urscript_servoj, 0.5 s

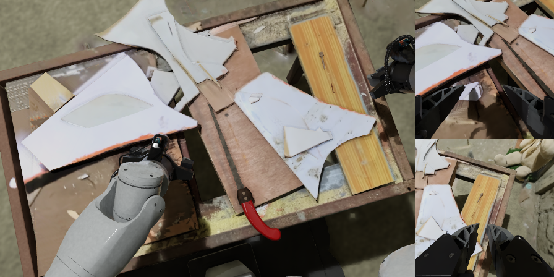R joints -70 -4 33 -94 73 25 9, 372 -431 147, 41 14 -90, 32 -95 -1, 18. L joints 82 -54 -39 -107 -60 50 37, 335 62 74, 38 -23 -90, -48 -88 2, 75. Camera 142 17 1100, 20 -5 -98, -27 -96 0
servoj([-1.2275, -0.0760, 0.5833, -1.6356, 1.2758, 0.4441, 0.1548]) # right
rq_move(197) # right
servoj([1.4295, -0.9471, -0.6742, -1.8650, -1.0474, 0.8770, 0.6379]) # left
rq_move(11) # left

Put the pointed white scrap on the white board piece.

rq_move(198) # right
servoj([1.4673, -0.9226, -0.7033, -1.7515, -1.0349, 0.7644, 0.6021]) # left
rq_move(0) # left
